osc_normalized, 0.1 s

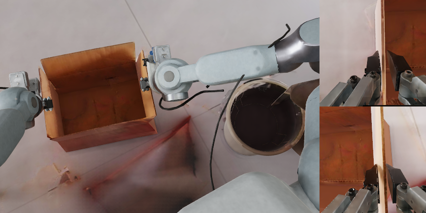R 480 -84 234, 31 12 -94, -28 -94 -21, 12. L 571 231 235, 25 -8 -97, -29 -96 0, 12. Camera 121 63 1446, 22 -12 -97, -47 -88 0

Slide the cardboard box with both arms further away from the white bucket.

[-0.025, -0.014, 0.051, -0.009, 0.006, -0.002, -0.03, -0.019, 0.006, 0.053, 0.005, 0.006, -0.006, -0.04]
